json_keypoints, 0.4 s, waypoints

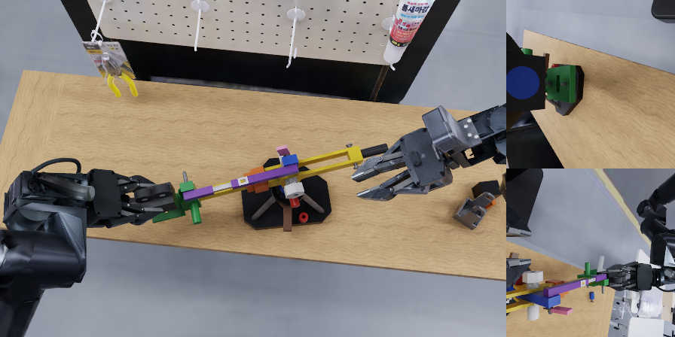R 415 -152 417, -28 78 -55, 94 33 -1, 23. L 382 198 323, 26 -69 -67, 94 34 1, 38. Camera 136 -7 1164, 36 4 -93, 11 -99 0
{"right": {"points": [448.9, -246.3, 483.8, 394.9, -159.4, 417.6, 435.8, -145.1, 417.1]}, "left": {"points": [351.1, 281.4, 403.3, 409.4, 208.1, 322.8, 355.0, 188.3, 322.3]}}

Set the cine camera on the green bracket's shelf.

{"right": {"points": [449.0, -246.6, 484.1, 394.9, -159.7, 417.8, 436.2, -145.3, 417.4]}, "left": {"points": [352.1, 280.7, 389.7, 392.4, 201.0, 309.0, 373.6, 194.2, 308.8]}}
